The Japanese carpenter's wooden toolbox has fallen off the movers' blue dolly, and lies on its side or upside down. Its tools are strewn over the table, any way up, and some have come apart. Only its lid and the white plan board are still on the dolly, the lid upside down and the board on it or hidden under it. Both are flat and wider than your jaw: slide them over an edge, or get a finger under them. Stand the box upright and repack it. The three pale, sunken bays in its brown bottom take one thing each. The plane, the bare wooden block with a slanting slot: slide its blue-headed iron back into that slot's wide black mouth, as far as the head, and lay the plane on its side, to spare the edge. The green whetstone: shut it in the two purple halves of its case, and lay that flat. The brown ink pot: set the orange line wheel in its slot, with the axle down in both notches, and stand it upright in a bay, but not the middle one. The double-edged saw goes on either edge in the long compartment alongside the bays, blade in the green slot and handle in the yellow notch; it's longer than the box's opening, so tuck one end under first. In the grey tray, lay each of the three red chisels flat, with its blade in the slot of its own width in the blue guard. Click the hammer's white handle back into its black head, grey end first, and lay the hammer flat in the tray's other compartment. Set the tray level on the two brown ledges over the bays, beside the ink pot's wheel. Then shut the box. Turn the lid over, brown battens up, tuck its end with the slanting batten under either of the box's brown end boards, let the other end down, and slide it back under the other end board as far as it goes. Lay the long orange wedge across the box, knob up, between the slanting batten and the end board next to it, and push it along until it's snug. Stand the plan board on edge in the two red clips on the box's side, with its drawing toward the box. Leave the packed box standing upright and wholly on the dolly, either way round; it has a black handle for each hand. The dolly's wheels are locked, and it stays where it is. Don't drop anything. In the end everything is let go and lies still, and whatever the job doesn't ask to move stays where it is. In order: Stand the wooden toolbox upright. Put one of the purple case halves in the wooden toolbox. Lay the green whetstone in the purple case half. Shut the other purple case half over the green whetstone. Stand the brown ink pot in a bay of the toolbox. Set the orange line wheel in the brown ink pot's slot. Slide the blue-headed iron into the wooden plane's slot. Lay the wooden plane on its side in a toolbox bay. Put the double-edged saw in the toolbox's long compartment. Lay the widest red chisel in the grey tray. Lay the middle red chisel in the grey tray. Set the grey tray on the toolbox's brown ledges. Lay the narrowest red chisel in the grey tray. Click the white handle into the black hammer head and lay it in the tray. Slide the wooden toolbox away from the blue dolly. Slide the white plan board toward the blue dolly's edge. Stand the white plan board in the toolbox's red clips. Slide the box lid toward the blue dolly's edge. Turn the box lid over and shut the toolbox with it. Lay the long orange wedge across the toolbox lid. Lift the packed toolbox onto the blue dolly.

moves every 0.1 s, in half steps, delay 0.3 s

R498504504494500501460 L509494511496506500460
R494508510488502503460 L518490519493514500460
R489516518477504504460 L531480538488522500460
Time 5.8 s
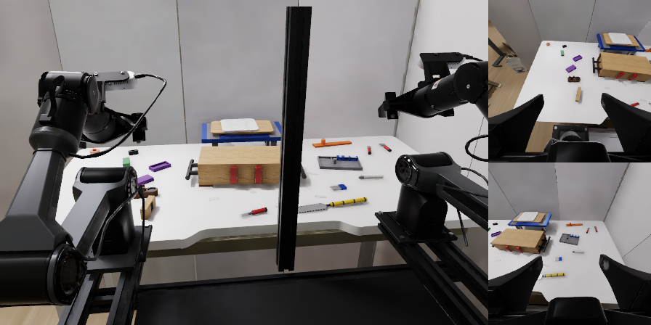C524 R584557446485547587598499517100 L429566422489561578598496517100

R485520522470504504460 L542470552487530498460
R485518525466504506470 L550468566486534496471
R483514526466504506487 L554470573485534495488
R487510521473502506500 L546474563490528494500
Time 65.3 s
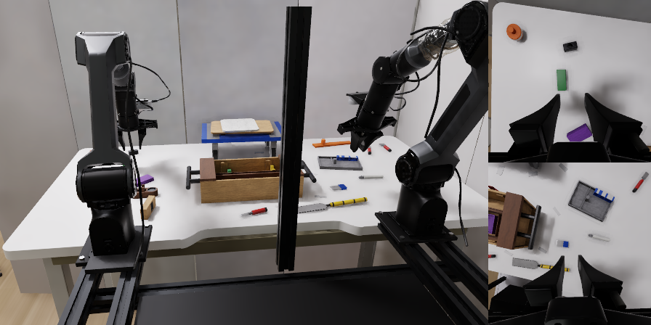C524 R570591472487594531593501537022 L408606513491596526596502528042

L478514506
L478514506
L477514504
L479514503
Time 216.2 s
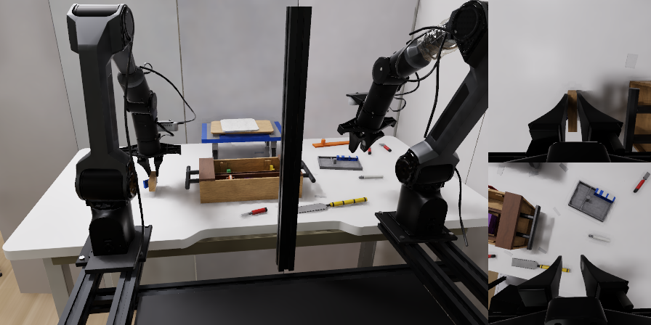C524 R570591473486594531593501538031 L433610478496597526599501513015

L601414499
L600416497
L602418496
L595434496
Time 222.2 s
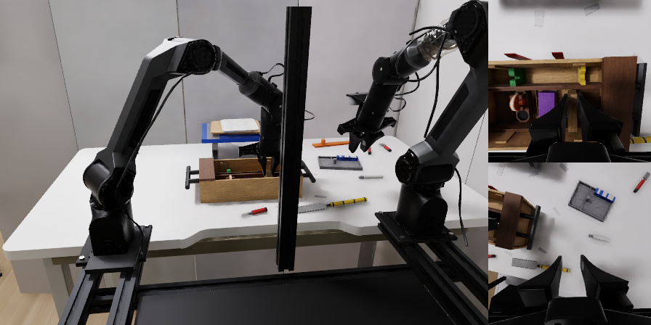C524 R570591473486594531593501538031 L512611478497596527599500511016

L494514501
L494508501
L495506503
L495506503
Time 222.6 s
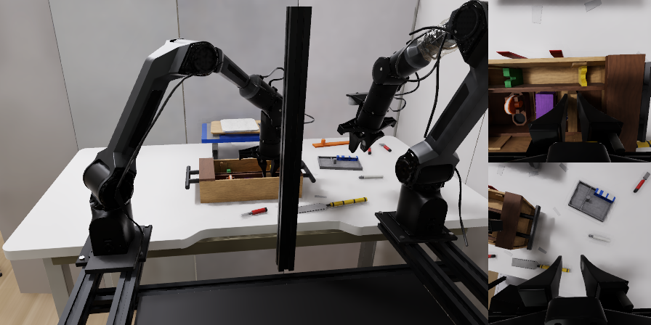C524 R570591473486594531593501538031 L512613478497596527599500511016

L495506503
L497506502
L497502502
hold
L498500501500498500514
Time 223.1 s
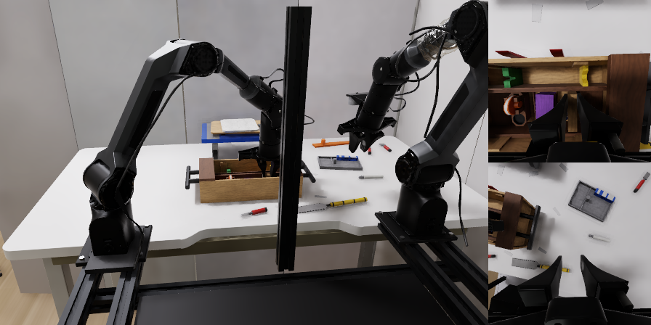C524 R570591473486594531593501538031 L512614478497596526599500512016

L500500500500498500506
hold
hold
hold
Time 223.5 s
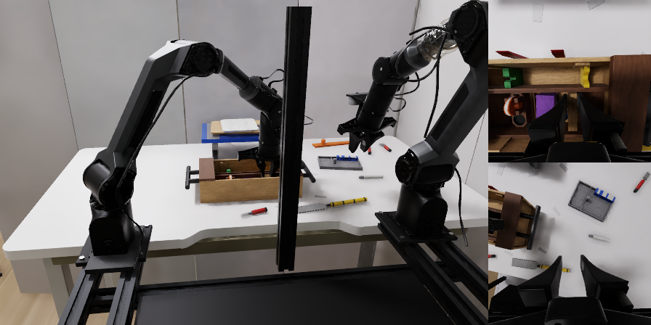C524 R570591473486594531593501538031 L511614478496596526599500512021

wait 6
L500494500
L500490500
L500484500
L502480499
L501470497
L501462497
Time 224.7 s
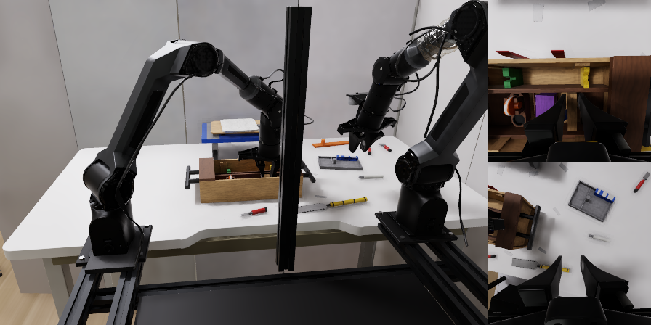C524 R570591473486594531593501538031 L511614478497596526599500513022

L501446497
L503436498
L502452496
L501472495
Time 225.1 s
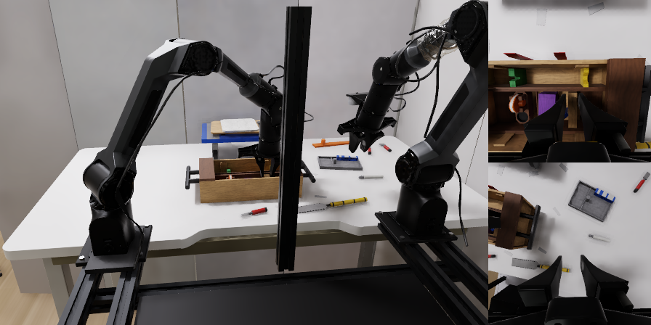C524 R570591473486594531593501538031 L511611479496596527599501513022

L500486493
L502490492
L502490492
L501492495
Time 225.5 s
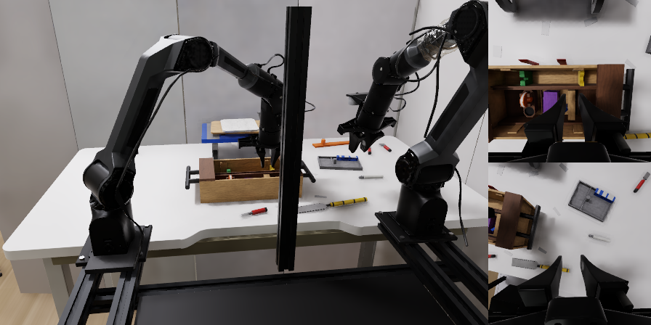C524 R570591473486594531593501538031 L511605479496596528599500513022

L502494496
L501496497
L502500499
hold
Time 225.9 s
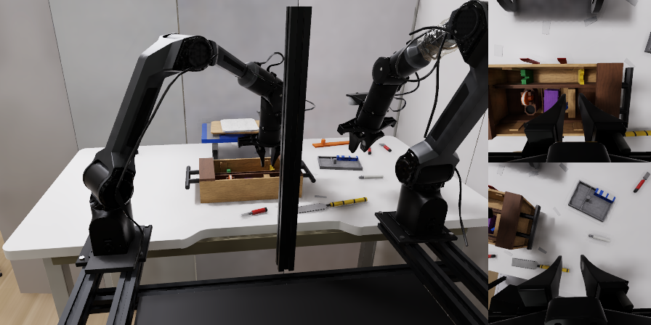C524 R570591473486594531593501538031 L511604478496596527599500513022

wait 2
R495502496499492498500 L486498499
R491506492498484497500 L472498495501502502500
R488512486496474493500 L453496490501504502500
R484516481495468491500 L439496487503506501500
R481520476494462490500 L427494487504508500500
